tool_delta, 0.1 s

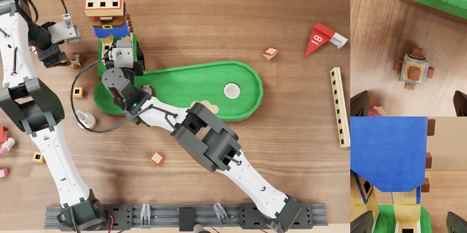R -155 802 462, -3 12 99, 100 3 3, 67. L -352 829 454, 25 96 11, 36 1 -93, 79. Camera 907, -1 96 28, 100 1 0

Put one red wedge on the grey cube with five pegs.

R500500500500500500501 L498502516497497504501
